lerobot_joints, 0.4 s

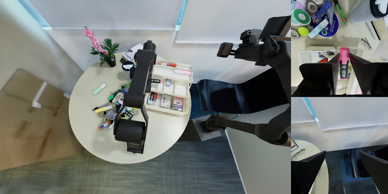R joints -22 70 74 -44 -1 1, 328 -360 285, 71 -27 -64, -38 -93 -2, 86. L joints -23 96 85 -62 -1 -93, 342 92 160, 27 -8 -96, 90 -32 28, 21. Camera 12 182 652, 41 -10 -91, -23 -97 1
{"right_j1.pos": -21.9, "right_j2.pos": 70.1, "right_j3.pos": 74.3, "right_j4.pos": -44.5, "right_j5.pos": -0.6, "right_j6.pos": 1.1, "right_grip.pos": 100, "left_j1.pos": -22.9, "left_j2.pos": 96.2, "left_j3.pos": 84.8, "left_j4.pos": -62.2, "left_j5.pos": -1.3, "left_j6.pos": -92.9, "left_grip.pos": 24}

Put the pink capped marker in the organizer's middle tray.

{"right_j1.pos": -21.9, "right_j2.pos": 70.1, "right_j3.pos": 74.3, "right_j4.pos": -44.5, "right_j5.pos": -0.6, "right_j6.pos": 1.1, "right_grip.pos": 100, "left_j1.pos": -30.8, "left_j2.pos": 98.4, "left_j3.pos": 88.6, "left_j4.pos": -62.1, "left_j5.pos": -1.3, "left_j6.pos": -94.5, "left_grip.pos": 12}
